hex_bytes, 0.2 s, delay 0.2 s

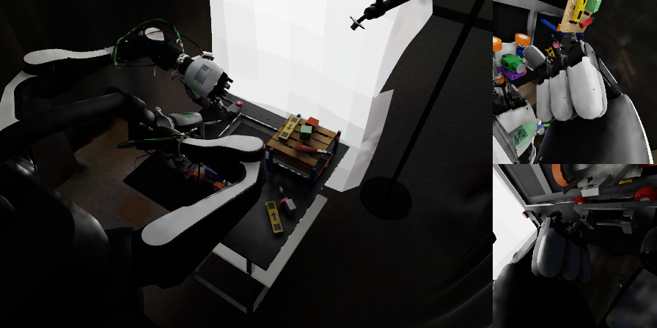R -180 839 750, -26 95 15, -52 0 -85, 86, tips 32 127 72, 34 14 80, 23 74 6, 39 72 -7, 54 70 -19. L -96 747 845, -1 96 -28, 82 -16 -55, 36, tips 35 -105 75, 36 -43 78, 19 -74 13, 34 -73 -1, 49 -73 -14. Camera 899, 0 77 64, 100 0 0

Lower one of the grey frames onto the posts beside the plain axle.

7F57E08248008008001C38008008008008008008008008008008008008008008008117F37EF8018168008F3800800800800800800800800800800800800800800800
